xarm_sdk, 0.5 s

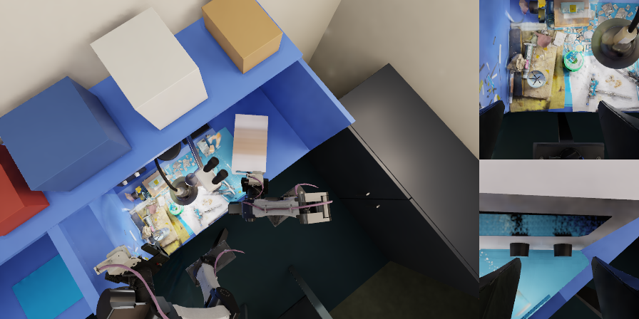R 188 -171 89, 63 -58 -52, -63 -77 9, 66. L 206 282 399, 77 -1 -64, 0 -100 1, 87. Camera 167 -63 1139, 13 -10 -99, -59 -81 0
right.set_servo_cartesian([187.9, -170.5, 88.6, 169.7, -58.2, -30.6])
right.set_gripper_position(644)
left.set_servo_cartesian([206.2, 282.3, 399.4, 179.1, -50.4, 0.7])
left.set_gripper_position(850)

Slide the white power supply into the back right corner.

right.set_servo_cartesian([212.9, -152.7, 94.1, 177.9, -65.2, -39.3])
right.set_gripper_position(649)
left.set_servo_cartesian([206.2, 282.3, 399.4, 179.0, -50.4, 0.8])
